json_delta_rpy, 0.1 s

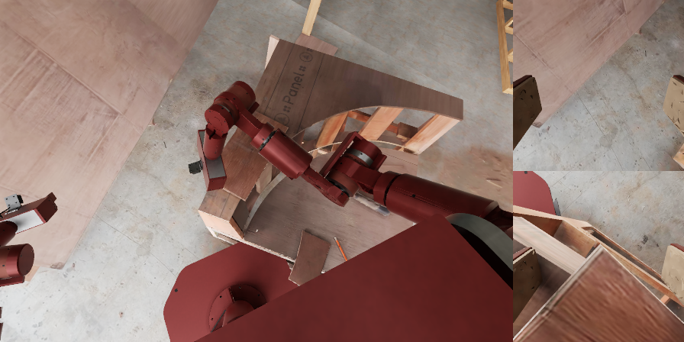R 448 -69 10, 3 17 -99, 99 -15 1, 74. L 566 398 -29, 67 0 -74, 1 -100 1, 74. Base. Head -25 68. Camera 170 -36 693, 32 -24 -92, -41 -91 9

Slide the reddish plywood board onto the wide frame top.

{}
